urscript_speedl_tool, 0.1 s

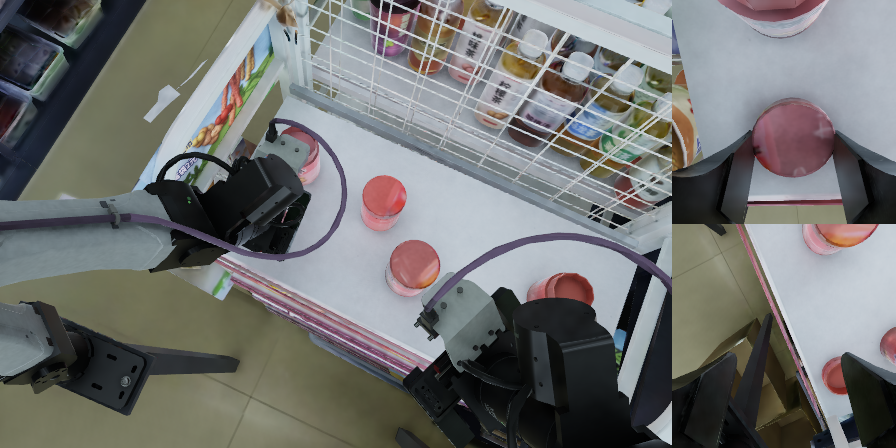R 143 581 5, -33 85 42, 75 -3 67, 86. L -100 712 210, 25 85 46, 88 0 -47, 62. Camera 732, 0 96 28, 100 0 0

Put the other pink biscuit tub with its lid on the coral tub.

speedl(in_tool([0.000, 0.000, 0.000, 0.00, 0.00, 0.00]), a=5) # right
rq_move(0) # right
speedl(in_tool([0.054, -0.014, -0.111, 0.00, 0.00, 0.00]), a=5) # left
rq_move(191) # left
